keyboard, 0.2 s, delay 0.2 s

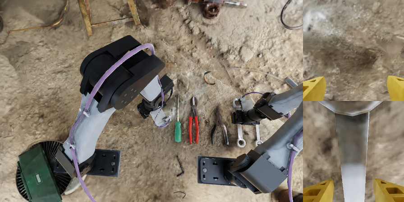R 422 855 137, -2 100 -2, 100 2 -6, 41. L -26 741 173, 0 100 -1, -84 -1 -55, 64. Camera 876, -4 96 28, 100 4 0

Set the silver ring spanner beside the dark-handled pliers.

R> d1 x41
